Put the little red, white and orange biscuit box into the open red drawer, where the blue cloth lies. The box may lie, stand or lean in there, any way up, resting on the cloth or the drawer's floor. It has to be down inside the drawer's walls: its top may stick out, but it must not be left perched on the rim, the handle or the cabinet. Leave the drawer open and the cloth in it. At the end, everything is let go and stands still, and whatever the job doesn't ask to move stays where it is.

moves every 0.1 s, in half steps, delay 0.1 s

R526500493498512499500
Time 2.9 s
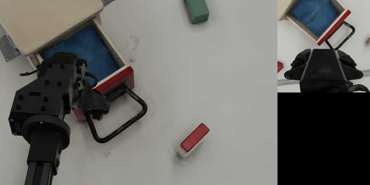C573 R478659292499600508403497524056

R552502487497522501500
R589506477496532500500
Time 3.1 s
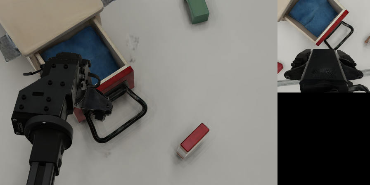C573 R481659292499600508404497528056

R609508474496538500500
R617514471496542500500
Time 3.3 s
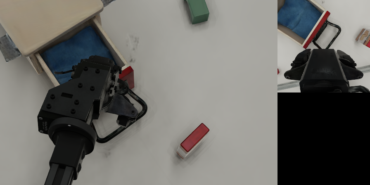C573 R491659290500600507407498538056

R615520470493542501500
R607524473493540501500
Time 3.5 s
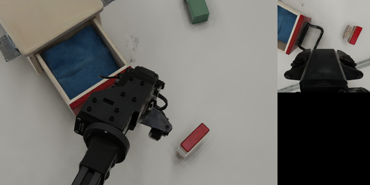C573 R503661287501600505414499551056

R598526477496538500500
R572524484497530501500
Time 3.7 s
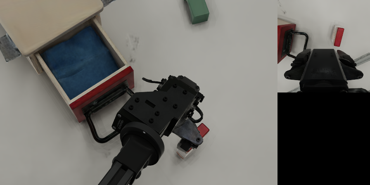C573 R513663284501600502422499562056

R554520488498524499500
R526512493498512499500
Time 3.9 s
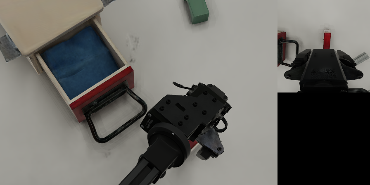C573 R520665282500600501428500569056

R510506498
hold
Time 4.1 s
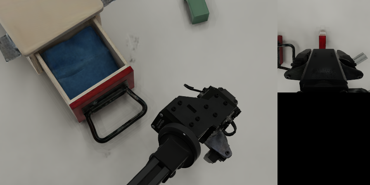C573 R522666282500600500429500571056

hold
R503524504
R504548505
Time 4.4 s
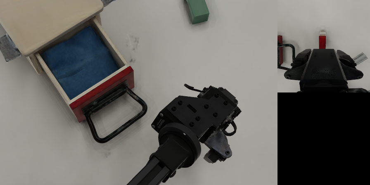C573 R522667282501600501430500571056

R501556503
R496552498
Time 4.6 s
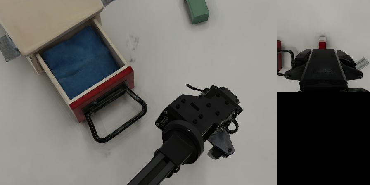C573 R524671284503600502430500571056

R495540497
R495532497
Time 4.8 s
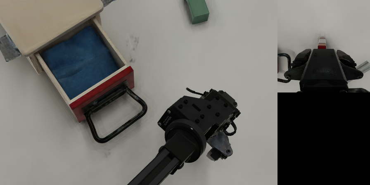C573 R524675284502600502430500571056

R495518497499502502460
R493508496499502502460
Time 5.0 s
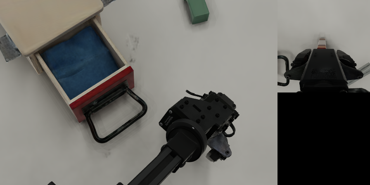C573 R524678284502600502430500571050

R495504497500502500460
R495504497500502500478
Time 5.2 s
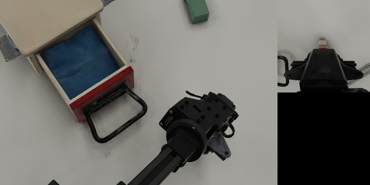C573 R524678284502600501430501571020

R495502497499500502484
R496502500500502500484
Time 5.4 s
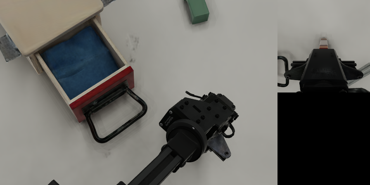C573 R524678284502600502430501572017

R495502497500500500484
R496476498
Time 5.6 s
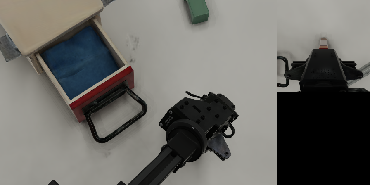C573 R524678284502600502431501572017

R498450499
R498438499
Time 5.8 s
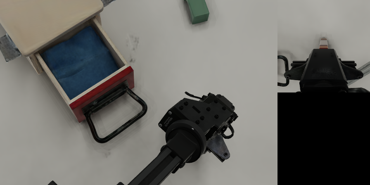C573 R523677283501600500431501572017

R504430505
R507452508
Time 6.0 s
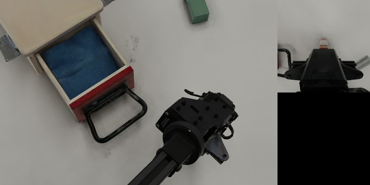C573 R522672282499600498431501572017

R505476507
R504490505
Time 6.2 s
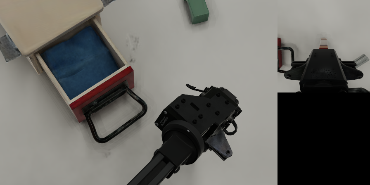C573 R523669282500600500431500572017

R503490504
R503490504
R503490504
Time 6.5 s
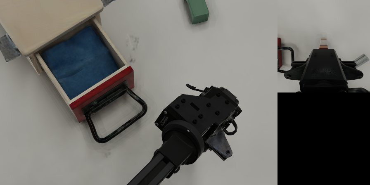C573 R523669282500600500431500572017

R503494504
R504496502
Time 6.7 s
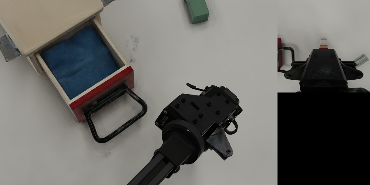C573 R523668283500600500431500572017

hold
hold
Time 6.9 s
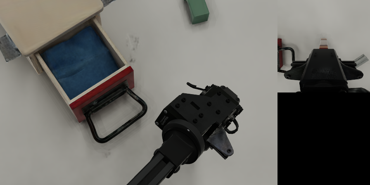C573 R523668283501600500431500572017

R482478513500482500490
R462460525500464500490
R436438543501450498490
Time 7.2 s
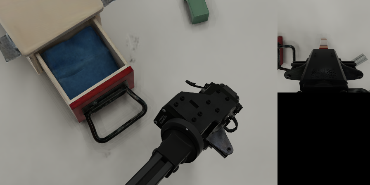C573 R521665284500600500426500568017

R420424553501442498490
R412422560503434499490
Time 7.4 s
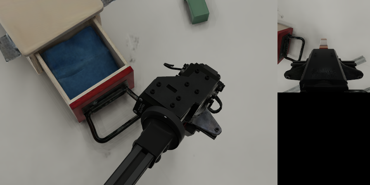C573 R514659288500600499415500553017

R408430563503432499490
R402454566501430498490
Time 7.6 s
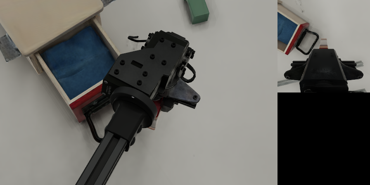C573 R505651294500600500405500532017

R394472568500428500490
R398504564497430501490
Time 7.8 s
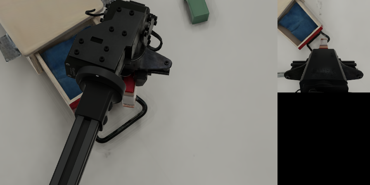C573 R495645301501600503400501508017

R408530560497432501490
R435560542497438501490
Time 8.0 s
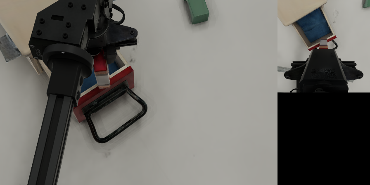C573 R485645307500600502401500483017

R457578530498444499490
R481584510496462500490
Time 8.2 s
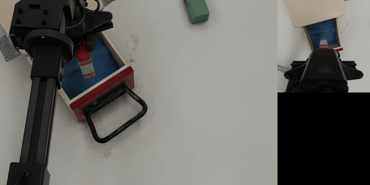C573 R479649312500600504408501462017

R490582497494474499490
R496568495494486499490
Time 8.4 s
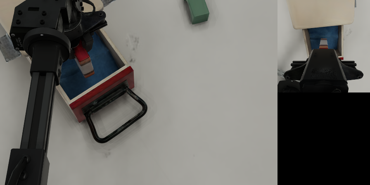C573 R478656313499600504413502451017

R497558496496494500490
R497548496
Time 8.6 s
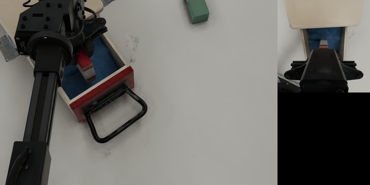C573 R478662313500600504415502448017

R498538495
R498526495
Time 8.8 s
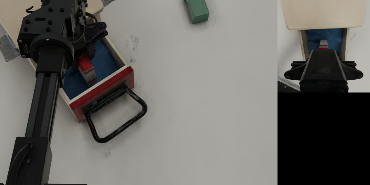C573 R478665313500600504415502448017

R498516495
R498514495
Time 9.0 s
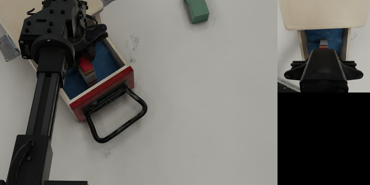C573 R478666313500600504415502447017

R497512496
R497512496
R497512496
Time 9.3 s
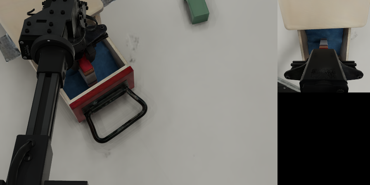C573 R478666313500600504415502447017

R499508497
R498506499
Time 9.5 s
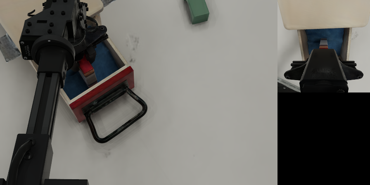C573 R478667313500600503415501447017

hold
hold
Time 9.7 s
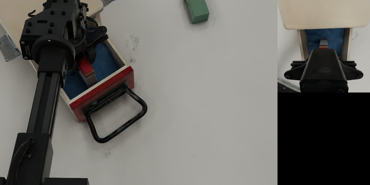C573 R478668313500600503415501447017

hold
hold
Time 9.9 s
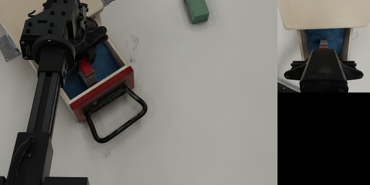C573 R478668313500600503415501447017

R498500499498500499524
R500500500500500500524
R500500500500500500520
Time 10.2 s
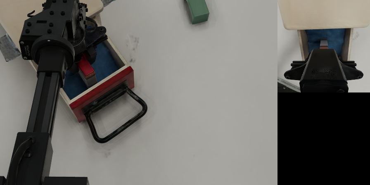C573 R477668313500600503415501447029

hold
hold
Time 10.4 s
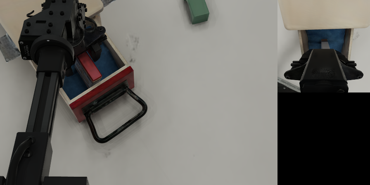C573 R477668313499600503416501447040

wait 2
R501476498
R501454498
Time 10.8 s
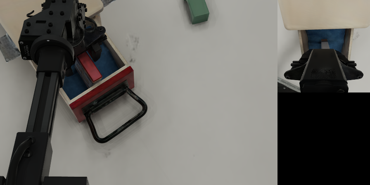C573 R477668313499600502416500447040

R501430503502500501516
R501410507504500500516
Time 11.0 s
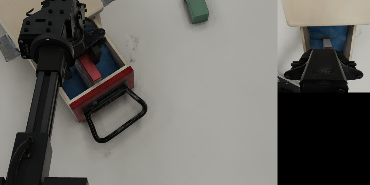C573 R477665311499600498416498447044

R501418507507500499509
R502436505507502499500
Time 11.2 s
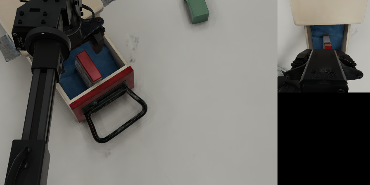C573 R477657312499600498416498447055

R501462503
R501480503
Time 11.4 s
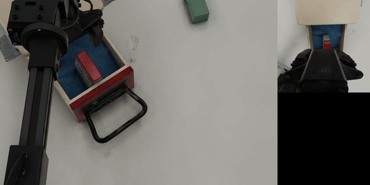C573 R477653312499600499416499447056

R501488503
R501488503
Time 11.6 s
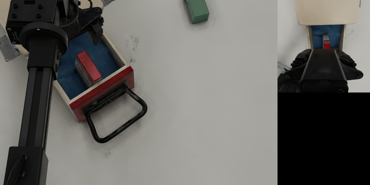C573 R477652312499600499416499447056

R502488501
R502490501
R502492501
